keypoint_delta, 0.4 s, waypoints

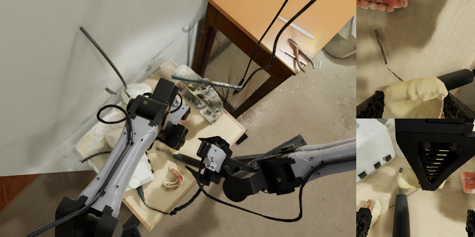R 54 678 29, -76 52 37, 44 0 90, 89. L -9 706 75, 30 94 -17, 85 -34 -40, 57. Camera 775, 0 98 20, 100 0 0

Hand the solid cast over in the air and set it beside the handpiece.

R463519520499493506496493498 L500500500499501501506499497
